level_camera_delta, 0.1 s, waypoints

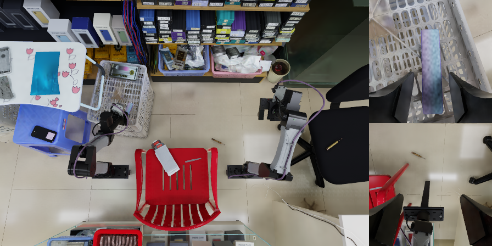R 434 997 289, -1 88 48, 100 1 1, 87. L -336 1274 365, 34 51 79, 92 -1 -39, 52. Camera 1738, 2 97 23, 100 -2 0

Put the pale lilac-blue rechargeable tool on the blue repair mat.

L501498501506495499499
